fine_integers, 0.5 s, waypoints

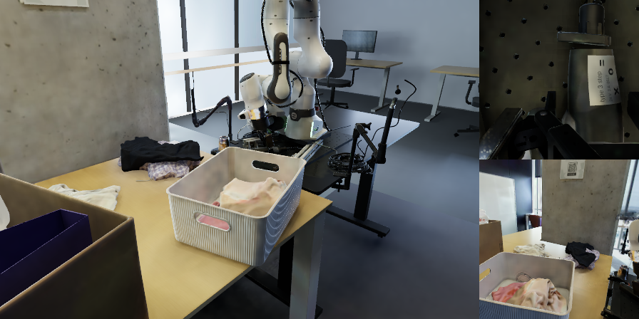R 207 -19 29, -27 16 -95, 50 87 1, 66. Camera 1241 858 565, -64 -66 -40, -72 70 0
20680,-1893,2860,-7292,-27394,-1242,6595

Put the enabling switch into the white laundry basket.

20836,-1374,2347,-7130,-27439,-1124,919
